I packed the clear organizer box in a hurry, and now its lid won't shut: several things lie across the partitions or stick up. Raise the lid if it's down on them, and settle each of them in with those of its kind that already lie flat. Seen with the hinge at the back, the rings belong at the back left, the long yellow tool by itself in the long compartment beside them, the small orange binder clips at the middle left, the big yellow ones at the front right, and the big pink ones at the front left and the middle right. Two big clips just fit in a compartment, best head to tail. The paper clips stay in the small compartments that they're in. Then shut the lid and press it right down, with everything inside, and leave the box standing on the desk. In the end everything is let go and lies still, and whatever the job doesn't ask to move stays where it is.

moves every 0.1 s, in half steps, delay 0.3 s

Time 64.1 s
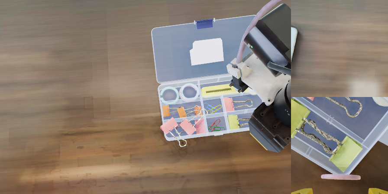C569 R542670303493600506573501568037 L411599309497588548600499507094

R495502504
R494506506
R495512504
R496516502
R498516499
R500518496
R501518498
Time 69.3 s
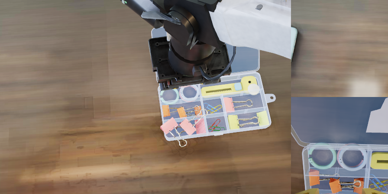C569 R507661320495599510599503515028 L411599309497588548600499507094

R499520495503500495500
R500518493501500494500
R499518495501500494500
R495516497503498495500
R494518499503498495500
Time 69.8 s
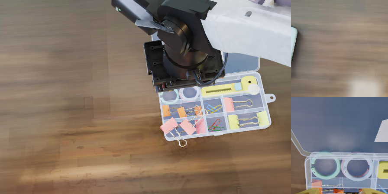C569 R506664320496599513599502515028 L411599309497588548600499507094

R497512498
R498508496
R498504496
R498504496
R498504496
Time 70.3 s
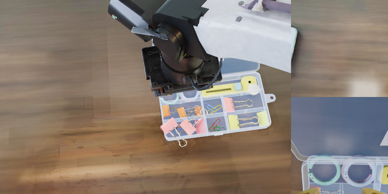C569 R506667320498599513599500516028 L411599309497588548600499507094

R498504496
R497502498
R497502498
R497502498
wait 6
R500504500
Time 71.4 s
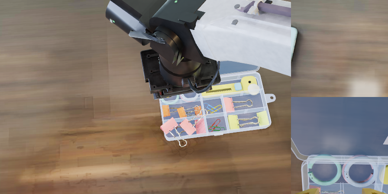C569 R505667320499599514599499516028 L411599309497588548600499507094

R499510497
R499512497
R504518493
R507522492
R507520492
R507520492
R507522492
R507520492
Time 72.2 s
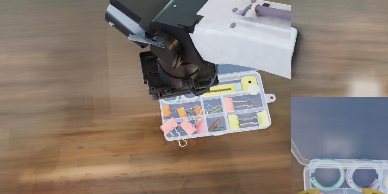C569 R505669320498599514599499516028 L411599309497588548600499507094

R507514492
R506510494
R505506496
R505506496
R505506496
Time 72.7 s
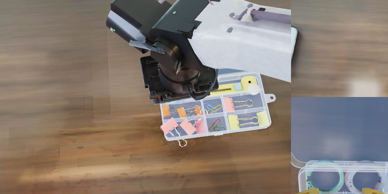C569 R505671319498599514599499516028 L411599309497588548600499507094

R507506495
R505506496
R505504496
R504504498
R504504498
R504502498
hold
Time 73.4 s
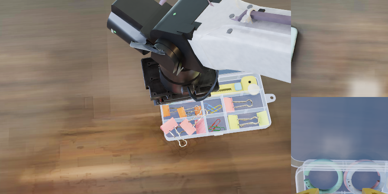C569 R505672319499599514599499516028 L411599309497588548600499507094

hold
hold
hold
hold
hold
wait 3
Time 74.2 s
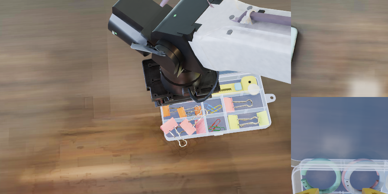C569 R506672318499599514599498516028 L411599309497588548600499507094

R499498502502500501514
R499498502502500501506
hold
R500496500
R500496500
R500496500
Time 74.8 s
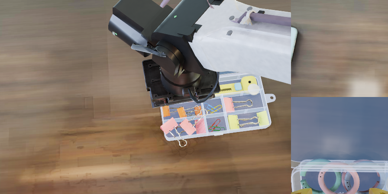C569 R506673319499599514599499516036 L411599309497588548600499507094

R497494501
R488460509505500507500
R479426516511500513500
R489410515506506513495
R498396515504514516495
R519416495494526515495
R538442474481534512495
R530462480481570517495
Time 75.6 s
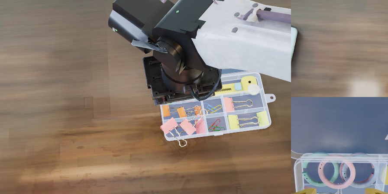C569 R506668318499599514599499516031 L411599309497588548600499507094

R516476488486602520495
R504484493489626519500
R503486495489640519500
R519474483482618515500
R535464472476592514500
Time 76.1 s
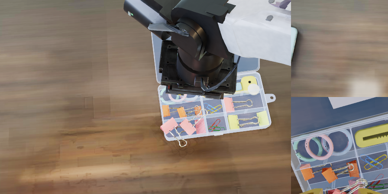C569 R511661316498600509599503488023 L411599309497588548600499507094

R536466470478566510500
R528472475483548509500
R512498479488528505500
R504516486491516499500
R499522490494508499500
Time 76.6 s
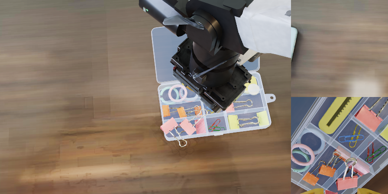C569 R515658312498600502570503428022 L411599309497588548600499507094

R497524494497504498500
R497528494495502497500
R497528494494500494500
R497524494496498495500
R496522495
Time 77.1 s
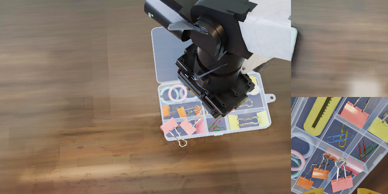C569 R516661311498600500563501422022 L411599309497588548600499507094

R497522498500498496500
R498526499501498494500
R501522498500498493500
R504516498
R504510498
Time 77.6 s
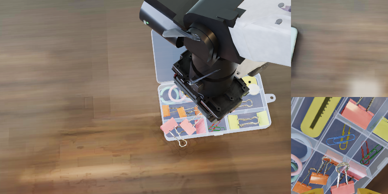C569 R515664310499600500564500423022 L411599309497588548600499507094

R503508499
R502508497
R502508497
R501508498
R502508497
R503508499
R501508498
R501508498
R501508498
R501508498
R501506498
R501504498
hold
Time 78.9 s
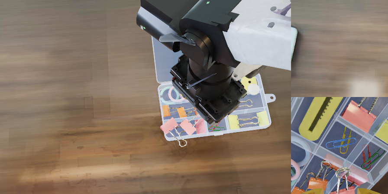C569 R515666310501600500564499424022 L411599309497588548600499507094

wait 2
R502508501
R502514501
R503514499
R504516498
R504518498
R504518498
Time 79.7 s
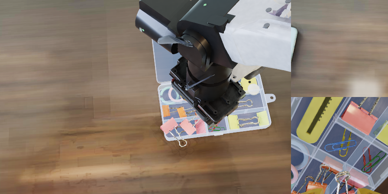C569 R515667310501600500564499424022 L411599309497588548600499507094

R504520498
R504520498
R504520498
R505514499
R504508498
